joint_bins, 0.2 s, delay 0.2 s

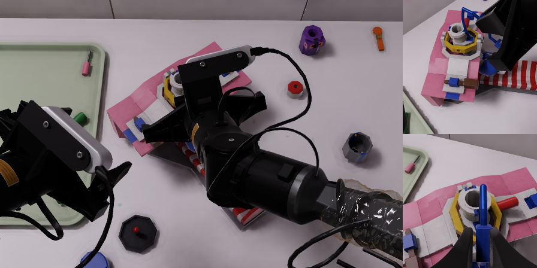R joints 58 103 -71 -59 39 79, 339 19 209, 73 21 -65, 30 -95 3, 11. L joints -33 52 -42 -6 31 14, 232 138 289, 63 -48 -61, -65 -75 -9, 97. Camera -28 -8 864, 43 2 -90, 2 -100 -1

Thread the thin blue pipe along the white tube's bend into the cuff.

132 127 138 103 129 154 0 128 128 128 128 128 128 252
